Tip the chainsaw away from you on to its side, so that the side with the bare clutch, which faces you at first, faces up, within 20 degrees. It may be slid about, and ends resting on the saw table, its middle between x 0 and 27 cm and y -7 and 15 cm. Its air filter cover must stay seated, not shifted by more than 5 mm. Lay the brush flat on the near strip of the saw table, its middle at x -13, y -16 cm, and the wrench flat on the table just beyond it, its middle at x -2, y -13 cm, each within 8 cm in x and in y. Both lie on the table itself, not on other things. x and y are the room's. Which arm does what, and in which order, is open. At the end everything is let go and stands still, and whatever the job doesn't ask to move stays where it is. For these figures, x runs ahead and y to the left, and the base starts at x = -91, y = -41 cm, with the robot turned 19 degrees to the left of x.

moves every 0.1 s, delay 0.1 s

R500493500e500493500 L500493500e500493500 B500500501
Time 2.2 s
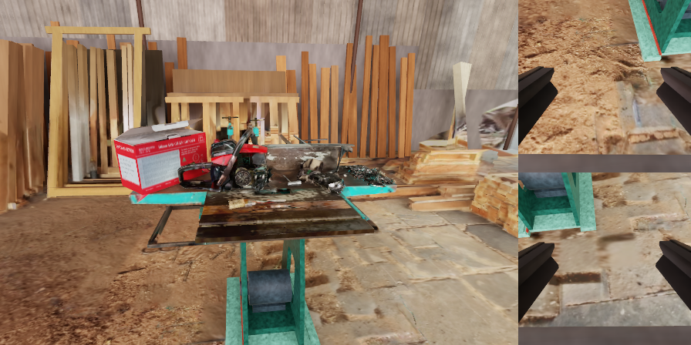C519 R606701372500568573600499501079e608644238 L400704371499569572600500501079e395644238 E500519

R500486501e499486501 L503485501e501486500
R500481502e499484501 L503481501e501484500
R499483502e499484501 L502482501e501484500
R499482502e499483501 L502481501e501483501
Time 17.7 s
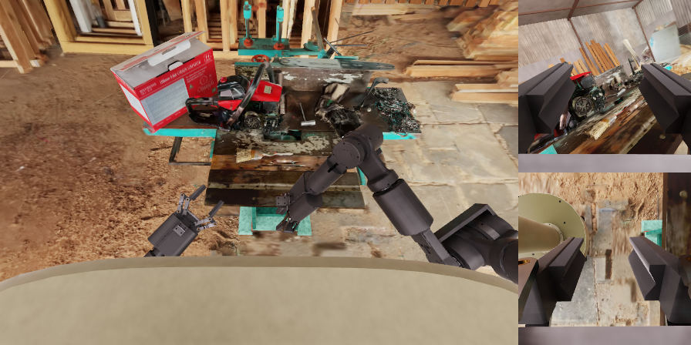C556 R518673323470595502504500600040e593618279 L470656338566477572573542446056e400633221 E500556

B518493504
B518493505
B518493505
B518493505
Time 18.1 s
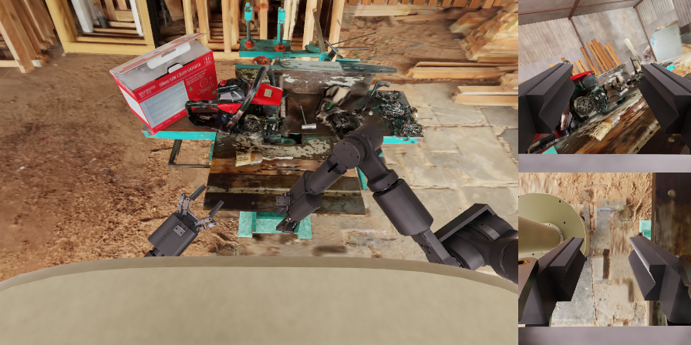C556 R518673323470595502504500600040e593618279 L470656338566477572573542446056e400633221 E500556

B518493505
B518493505
B518493505
B518493505
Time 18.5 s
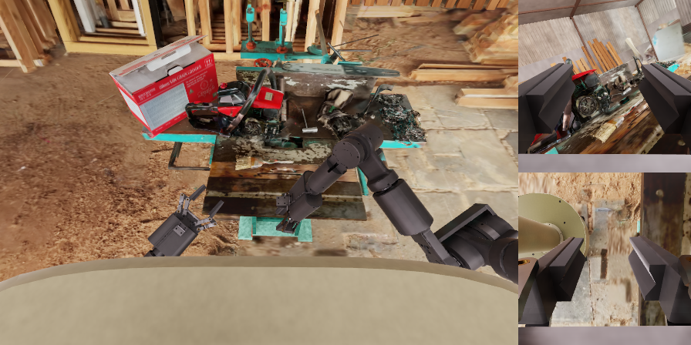C556 R518673323470595502504500600040e593618279 L470656338566477572573542446056e400633221 E500556

B518493504
B518493504
B518493505
B518493505
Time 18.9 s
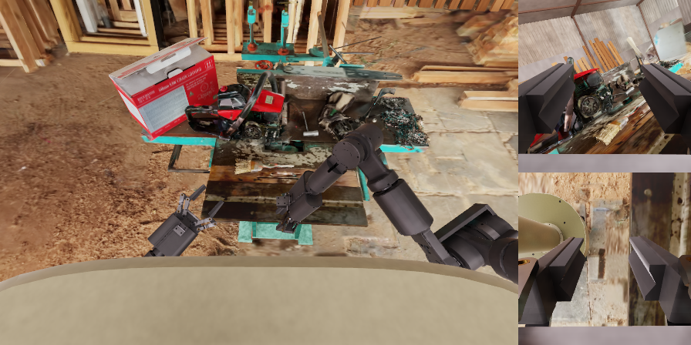C556 R518673323470595502504500600040e593618279 L470656338566477572573542446056e400633221 E500556

B518493505
B518494505
B518494505
B518493505
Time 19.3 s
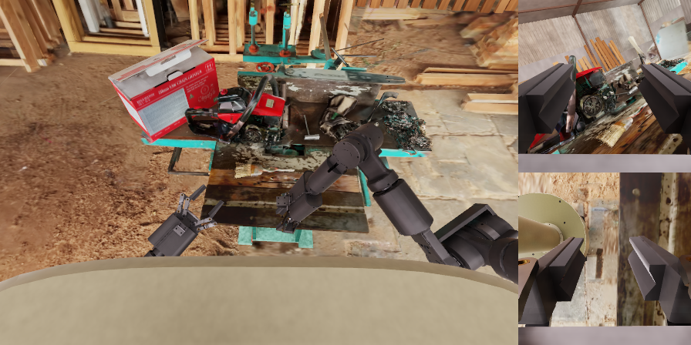C556 R518673323470595502504500600040e593618279 L470656338566477572573542446056e400633221 E500556

B518493505
B518493504
B518493504
B518493504
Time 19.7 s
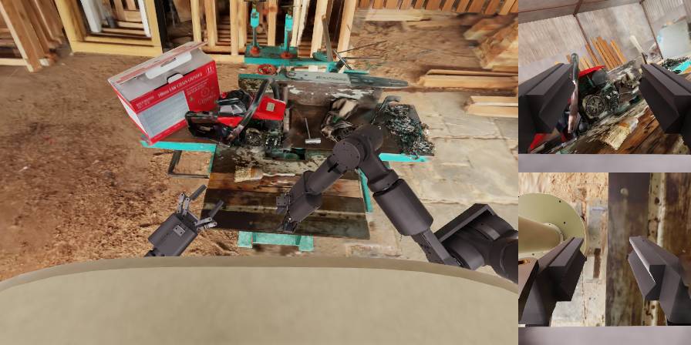C556 R518673323470595502504500600040e593618279 L470656338566477572573542446056e400633221 E500556

B518493505
B518493505
B518493505
B517493505
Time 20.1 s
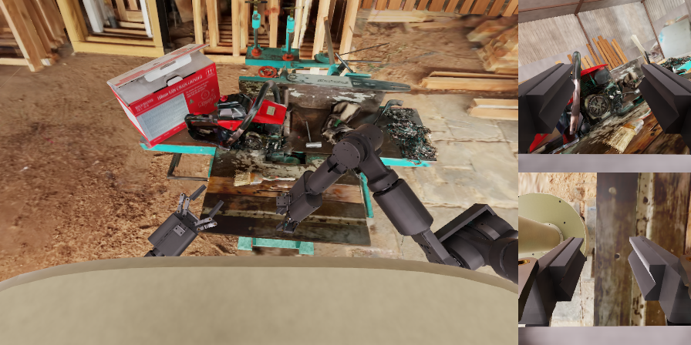C556 R518673323470595502504500600040e593618279 L470656338566477572573542446056e400633221 E500556

B517493505
B517493505
B518493505
B518493505
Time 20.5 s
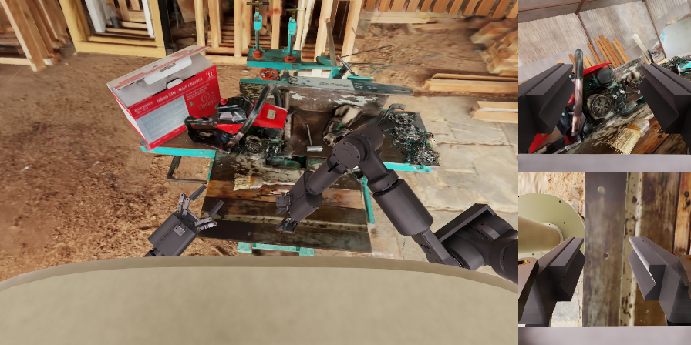C556 R518673323470595502504500600040e593618279 L470656338566477572573542446056e400633221 E500556

B518493504
B518494504
B518494505
B518493505
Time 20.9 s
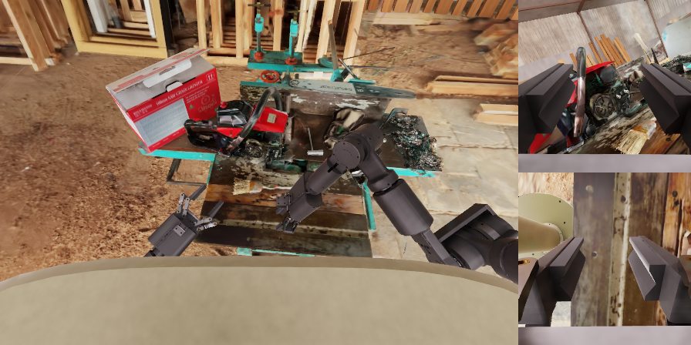C556 R518673323470595502504500600040e593618279 L470656338566477572573542446056e400633221 E500556

B518493505
B518493505
B518493504
B518493504
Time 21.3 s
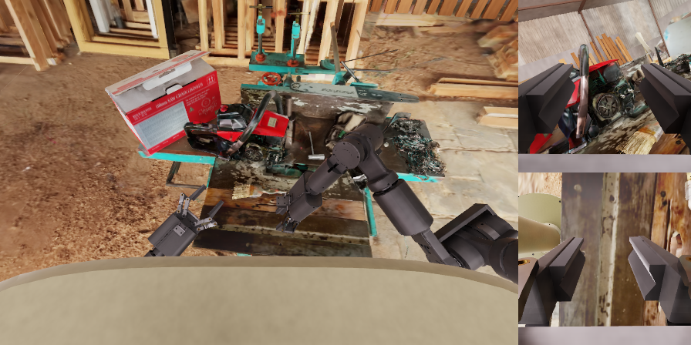C556 R518673323470595502504500600040e593618279 L470656338566477572573542446056e400633221 E500556

B518493505
B518493505
B518493505
B517493505
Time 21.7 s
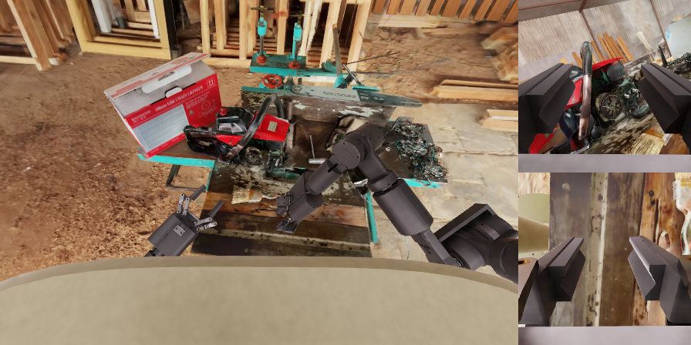C556 R518673323470595502504500600040e593618279 L470656338566477572573542446056e400633221 E500556

B517493505
B517493504
B518493505
B518493505
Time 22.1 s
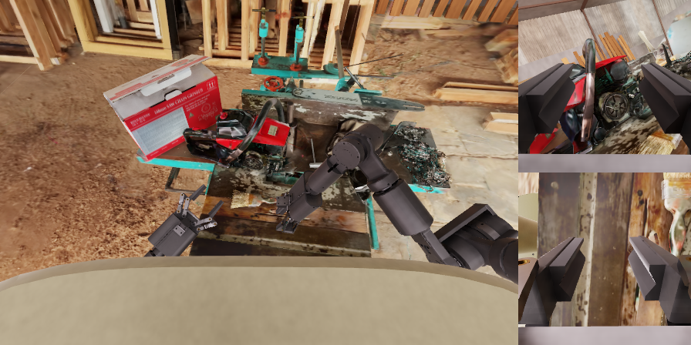C556 R518673323470595502504500600040e593618279 L470656338566477572573542446056e400633221 E500556

B518493505
B518493505
B518493504
B518493505
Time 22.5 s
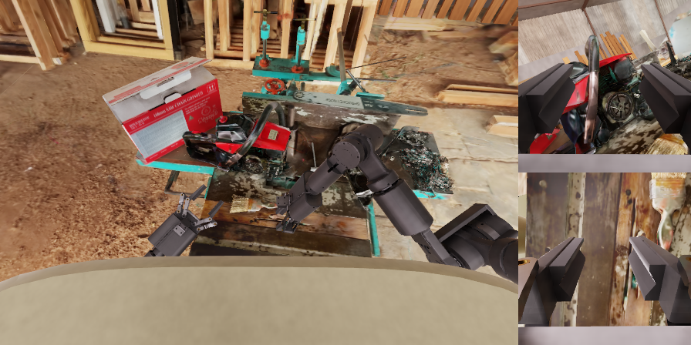C556 R518673323470595502504500600040e593618279 L470656338566477572573542446056e400633221 E500556

B518493505
B518493505
B518494505
B517494504
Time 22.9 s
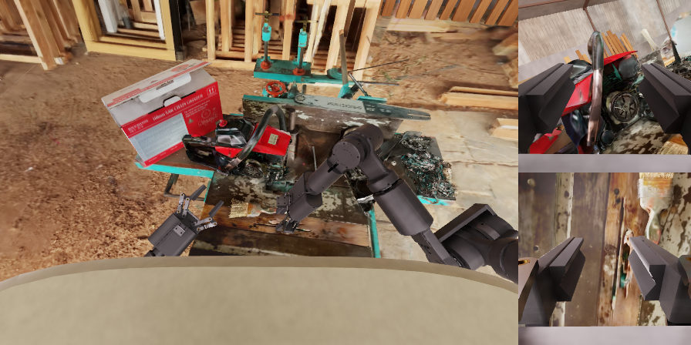C556 R518673323470595502504500600040e593618279 L470656338566477572573542446056e400633221 E500556

B517493504
B517493505
B518493505
B518493505
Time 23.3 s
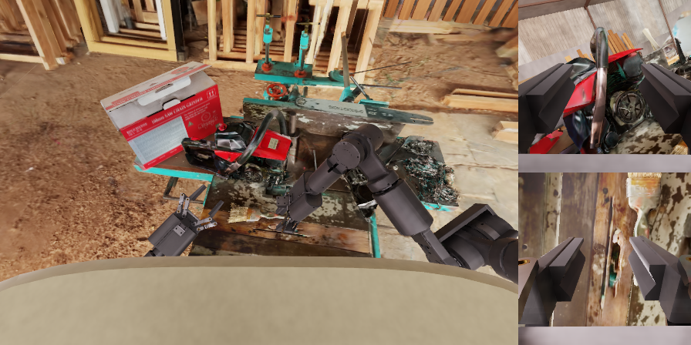C556 R518673323470595502504500600040e593618279 L470656338566477572573542446056e400633221 E500556

B518493505
B513495503
B508496502
hold
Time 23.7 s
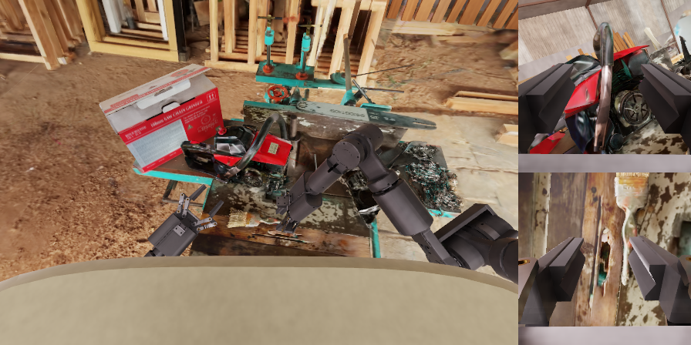C556 R518673323470595502504500600040e593618279 L470656338566477572573542446056e400633221 E500556

hold
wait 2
R497509506
R495518512
R493527518500500500511
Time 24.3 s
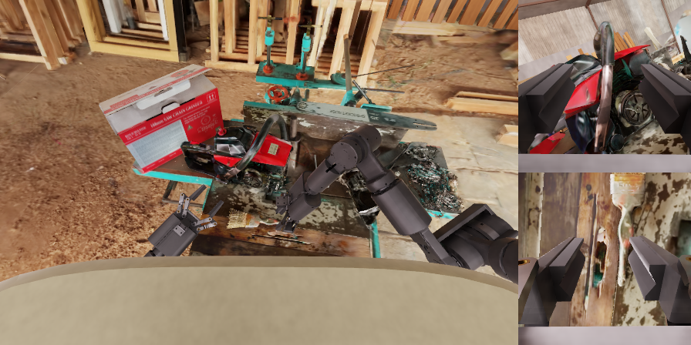C556 R517676325470595501504500600040e592617279 L470656338566477572573542446056e400633221 E500556

R491534521499500500511
R490533513499500500510
R489531505
R491525502
